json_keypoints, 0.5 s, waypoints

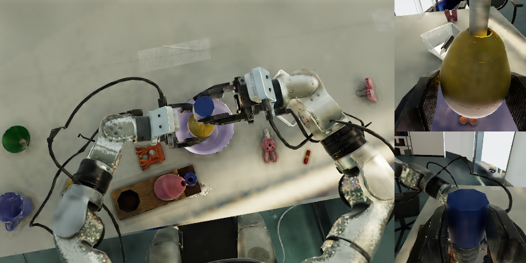R 310 -19 230, -5 100 1, 100 5 3, 33. L 315 -21 99, -1 -97 -24, -100 3 -9, 54. Camera 146 16 822, 21 -3 -98, -16 -99 0
{"right": {"points": [315.4, -139.1, 228.6, 283.5, -20.5, 229.0, 336.3, -18.1, 230.8]}, "left": {"points": [316.7, 95.2, 128.5, 278.4, -19.9, 96.3, 351.8, -22.5, 102.6]}}

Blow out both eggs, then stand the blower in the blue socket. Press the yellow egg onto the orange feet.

{"right": {"points": [311.8, -139.9, 264.9, 295.7, -20.6, 267.2, 315.7, -19.6, 267.8]}, "left": {"points": [330.1, 119.9, 146.8, 325.5, 3.7, 113.1, 358.3, 6.5, 115.1]}}
